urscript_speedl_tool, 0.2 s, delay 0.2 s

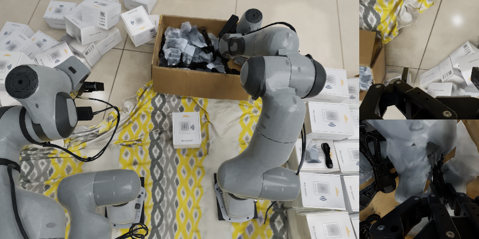R 303 1016 777, 5 95 29, 59 -27 77, 19. L -336 703 368, -4 90 43, -100 -2 -5, 87. Camera 1080, -1 94 33, 100 1 0

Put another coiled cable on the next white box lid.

speedl(in_tool([-0.011, 0.016, -0.120, 0.00, 0.00, 0.00]), a=5) # right
rq_move(255) # right
speedl(in_tool([0.000, 0.000, 0.000, 0.00, 0.00, 0.00]), a=5) # left
rq_move(1) # left
